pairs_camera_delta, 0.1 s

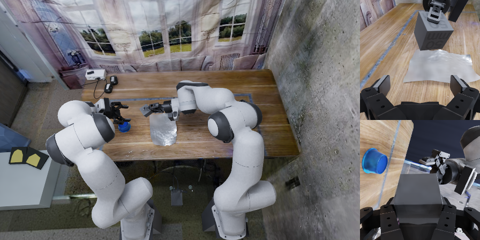R -197 -61 1268, -98 13 12, -15 -22 -96, 49. L -313 -40 1280, 84 2 55, 27 85 -45, 85. Camera 1256, 0 -51 -86

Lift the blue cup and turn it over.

R: position x=+5 y=+9 z=+10 rotation rx=+10.3 ry=+5.0 rz=-8.7 grip=-40 | L: position x=-17 y=+11 z=+19 rotation rx=-2.2 ry=-9.4 rz=+7.4
